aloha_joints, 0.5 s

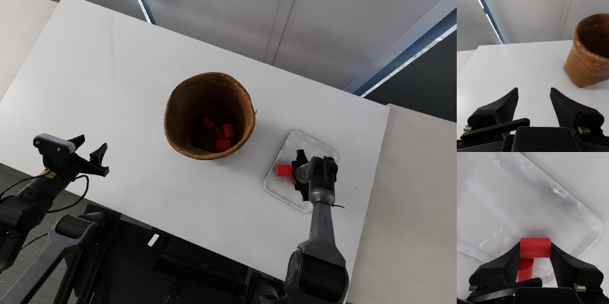R joints 6 120 -83 1 57 68, 402 -274 30, 1 -1 -100, -90 -43 0, 49. L joints 2 43 -35 2 36 -2, 243 313 245, 79 9 -60, 4 -99 -10, 62. Camera 243 -74 843, 18 7 -98, 37 -93 0
[0.035, 0.753, -0.617, 0.029, 0.628, -0.031, 0.62, 0.108, 2.098, -1.441, 0.016, 1.003, 1.186, 0.49]

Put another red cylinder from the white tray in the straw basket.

[0.035, 0.753, -0.617, 0.029, 0.628, -0.031, 0.62, 0.126, 2.023, -1.516, 0.008, 1.124, 1.168, 0.35]
